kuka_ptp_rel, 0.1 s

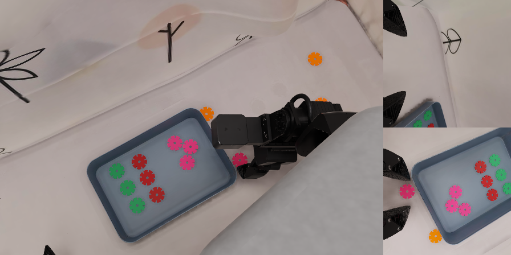R joints -5 -32 54 -136 52 86 72, 256 -90 46, 13 28 -95, 93 -37 2, 44. L joints 54 8 29 -136 11 24 -32, 267 340 97, 78 -22 -58, -28 -96 0, 92. Camera 156 62 880, 22 -10 -97, -43 -90 0

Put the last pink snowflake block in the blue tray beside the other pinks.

R: PTP_REL {A1 -0.14, A2 -0.06, A3 0.03, A4 -0.15, A5 0.17, A6 -0.03, A7 0.15}
R: GRIP(44.7)
